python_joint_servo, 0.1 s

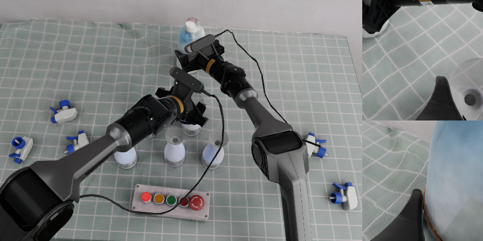R joints 15 143 -115 -78 -17 70, 632 -34 85, 77 54 -34, 57 -82 -2, 84. L joints -42 105 -82 6 24 -7, 399 -41 160, 57 -43 -70, -61 -79 0, 46. Camera -2 3 861, 44 -2 -90, 2 -100 3
right.servo_j([0.265, 2.489, -2.006, -1.358, -0.302, 1.224])
right.gripper.move(0.084)
left.servo_j([-0.733, 1.833, -1.430, 0.111, 0.423, -0.114])
left.gripper.move(0.046)

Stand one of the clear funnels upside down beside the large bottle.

right.servo_j([0.265, 2.484, -2.007, -1.354, -0.304, 1.220])
right.gripper.move(0.100)
left.servo_j([-0.735, 1.813, -1.492, 0.097, 0.504, -0.098])
left.gripper.move(0.041)
